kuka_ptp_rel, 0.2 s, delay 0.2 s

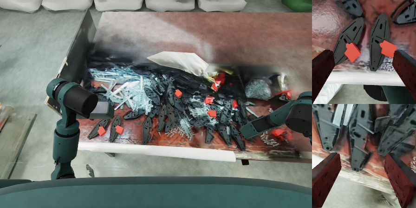R joints 121 -68 56 118 37 -120 -151, 370 -393 84, 4 1 -100, 32 -95 0, 42. L joints -98 -115 138 -124 32 132 -25, 424 226 125, 19 1 -98, -1 -100 -1, 57. Base. Head 0 60. Camera 166 -2 684, 50 0 -87, -1 -100 0

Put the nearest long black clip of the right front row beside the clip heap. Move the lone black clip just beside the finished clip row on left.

R: PTP_REL {A1 -0.29, A2 2.12, A3 -2.12, A4 0.06, A5 1.11, A6 2.59, A7 1.33}
R: GRIP(40.8)
L: PTP_REL {A1 -0.43, A2 -5.21, A3 -0.59, A4 12.90, A5 -1.59, A6 -5.40, A7 -4.08}
L: GRIP(55.9)
